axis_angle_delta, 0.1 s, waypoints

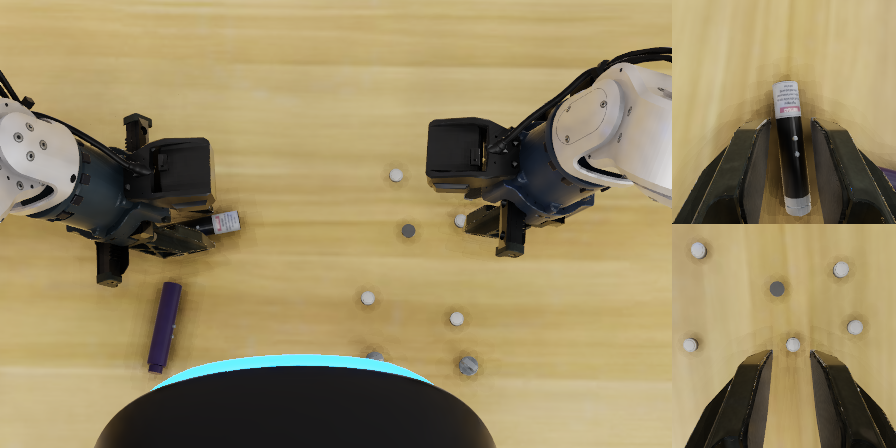R 263 -97 32, 1 38 -93, 100 -7 -2, 20. L 256 82 12, 4 -58 -81, -100 -9 2, 21. Camera 0 1 842, 30 -1 -95, 1 -100 1

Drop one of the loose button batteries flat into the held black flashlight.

right position: 0.0 0.0 0.0; rotation: -0.78 -0.57 0.25 0.7
left position: 0.4 0.1 0.2; rotation: 0.31 -0.77 0.55 1.3; gripper: 2.1
